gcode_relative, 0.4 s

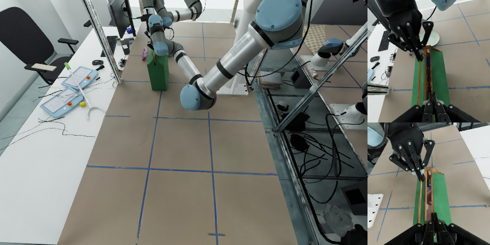R 637 -74 328, -14 50 -85, 98 -2 -17, 3. L 604 39 331, 14 -51 -85, -98 3 -17, 4. Camera 388 1115 996, 1 -56 -83, -100 -3 1

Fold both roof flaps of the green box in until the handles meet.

T1 G91 G1 X-1.0 Y0.4 Z-4.3 A0.0 B0.4 C-0.1 S0.0
T2 G91 G1 X1.4 Y0.0 Z-4.9 A0.0 B-0.6 C0.0 S0.0
